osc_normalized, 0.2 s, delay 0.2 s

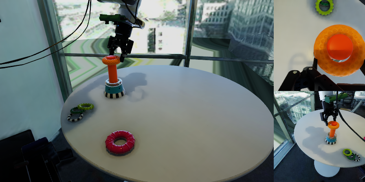R 600 229 171, -42 -5 -90, -11 99 0, 77. Camera 203 -435 410, 54 70 -47, 78 -62 -2

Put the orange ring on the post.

[0.001, 0.001, -0.037, 0.000, 0.000, 0.000, 0.14]
